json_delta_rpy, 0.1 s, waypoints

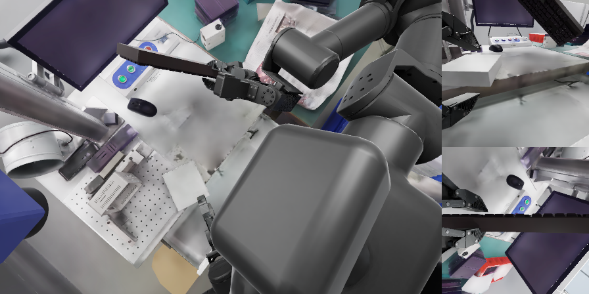R 374 -211 247, 84 1 -54, 33 -80 50, 32. L 164 100 45, 80 -42 -43, -38 19 -90, 85. Camera 152 18 839, 10 -13 -99, -79 -62 0

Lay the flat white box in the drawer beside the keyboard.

{"right": {"position": {"x": -14.9, "y": 20.5, "z": -22.7}, "rotation": {"roll": -11.8, "pitch": 7.9, "yaw": 8.6}, "grip": 0.15}, "left": {"position": {"x": -0.1, "y": -0.1, "z": -0.2}, "rotation": {"roll": 0.0, "pitch": 0.1, "yaw": -0.1}}}
